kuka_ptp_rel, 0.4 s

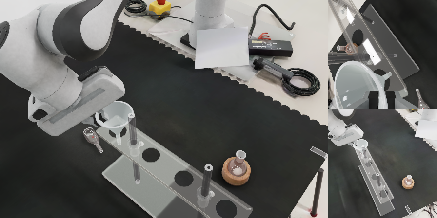R joints 6 49 4 -62 17 88 -4, 668 167 242, -41 28 -87, 71 -49 -50, 8. Camera 949 618 813, -51 -46 -72, -67 75 0

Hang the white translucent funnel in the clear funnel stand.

PTP_REL {A1 -0.17, A2 1.22, A3 0.22, A4 0.24, A5 0.25, A6 0.54, A7 -0.29}
GRIP(0.0)
